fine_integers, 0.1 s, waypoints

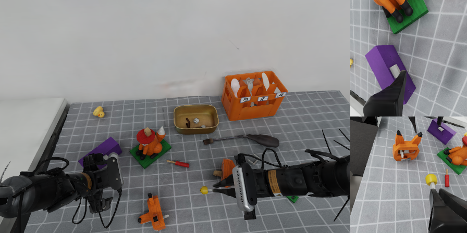R 202 -53 108, 14 78 -61, 97 2 24, 3. L 255 265 55, 44 -6 -89, -88 -22 -42, 97. Camera 11 42 616, 66 2 -75, -1 -100 -3
20210,-5269,10811,-16250,-18642,-10404,347,25454,26543,5548,-22116,17914,-5789,9742

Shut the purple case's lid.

20265,-5287,10816,-16240,-18653,-10413,0,21917,21957,6859,-23996,18404,-8671,9960
